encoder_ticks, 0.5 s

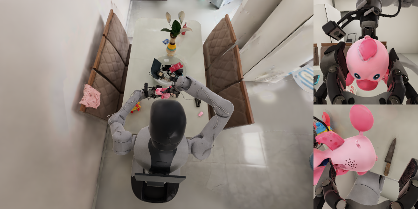R joints 33 -59 -27 -89 61 40 51, 448 -63 225, 2 36 -93, 0 -93 -36, 120. L joints 45 -64 -41 -68 66 -57 50, 446 15 275, 4 -88 46, -100 -5 -2, 69. Camera -35 37 1272, 34 1 -94, 6 -100 2
2428,1379,1737,1035,2745,2506,2633,120,2560,1321,1577,1273,2800,1399,2622,69

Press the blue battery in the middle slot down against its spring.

2441,1357,1715,1041,2780,2494,2614,121,2559,1321,1578,1274,2803,1398,2626,28
